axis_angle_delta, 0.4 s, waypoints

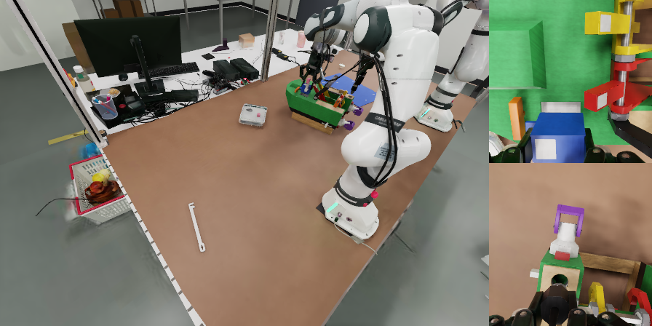R 352 -50 210, 0 0 -100, -40 92 0, 28. L 522 159 201, -4 13 -99, -97 -23 1, 48. Camera -50 1170 752, 47 -48 -74, -66 -75 7

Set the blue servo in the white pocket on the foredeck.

right position: 0.0 0.0 0.0; rotation: 0.20 -0.78 -0.59 0.1; gripper: 0.0
left position: 0.2 -0.5 0.2; rotation: -0.91 -0.36 -0.19 1.1; gripper: 0.9
